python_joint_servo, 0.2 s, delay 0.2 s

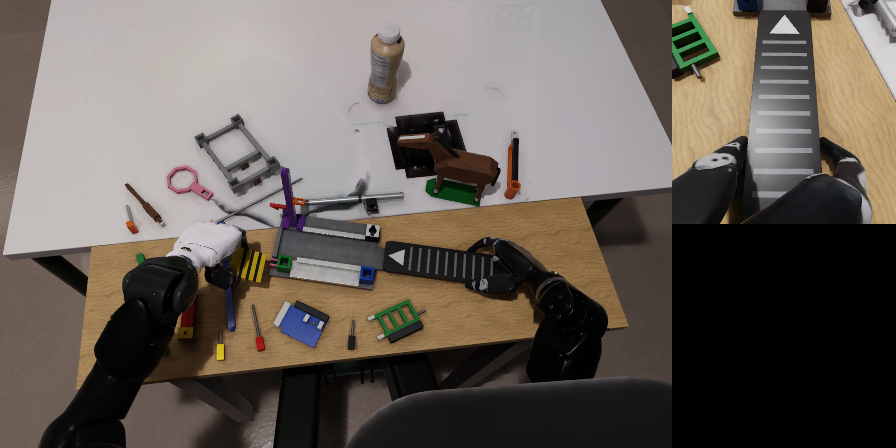R joints -19 -2 -24 -14 -62 14 69, 435 -201 21, 16 63 -76, 97 -22 2, 58, tips -1 79 174, -2 152 179, -14 100 120, -32 100 119, -50 102 118. L joints -33 36 -21 -12 44 14 -60, 453 201 70, -6 -25 -97, 98 -22 0, 51, tips -2 90 167, -6 153 175, 7 102 116, 26 106 115, 44 111 111. Camera 117 64 872, 44 -3 -90, -8 -100 0
right.servo_j([-0.329, -0.036, -0.414, -0.245, -1.082, 0.249, 1.202])
right.gripper.move(0.058)
right.move_thumb(-0.001, 0.079, 0.174)
right.move_index(-0.002, 0.152, 0.179)
right.move_middle(-0.014, 0.100, 0.120)
right.move_ring(-0.032, 0.100, 0.119)
right.move_little(-0.050, 0.102, 0.118)
left.servo_j([-0.576, 0.629, -0.362, -0.206, 0.761, 0.250, -1.048])
left.gripper.move(0.051)
left.move_thumb(-0.002, 0.090, 0.167)
left.move_index(-0.006, 0.153, 0.175)
left.move_middle(0.007, 0.102, 0.116)
left.move_ring(0.026, 0.106, 0.115)
left.move_little(0.044, 0.111, 0.111)

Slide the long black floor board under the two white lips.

right.servo_j([-0.332, -0.017, -0.431, -0.236, -1.096, 0.223, 1.204])
right.gripper.move(0.014)
right.move_index(-0.002, 0.151, 0.179)
left.gripper.move(0.003)
